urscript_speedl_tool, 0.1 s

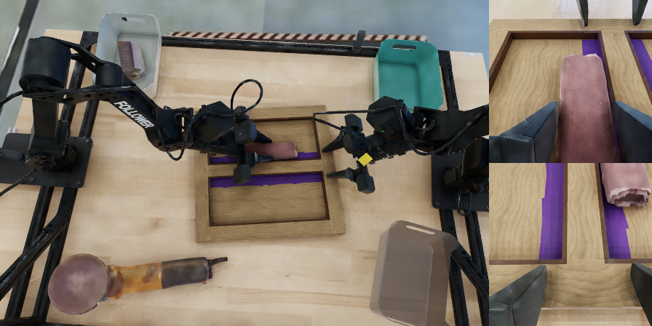R 207 761 293, -71 70 -5, -6 0 100, 57. L 62 757 324, 87 49 6, 6 0 -100, 38. Camera 795, 1 93 36, 100 -1 0

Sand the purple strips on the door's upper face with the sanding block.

speedl(in_tool([0.000, 0.000, 0.000, 0.00, 0.00, 0.00]), a=5) # right
rq_move(78) # right
speedl(in_tool([0.033, 0.001, 0.058, 0.00, 0.00, 0.00]), a=5) # left
rq_move(255) # left
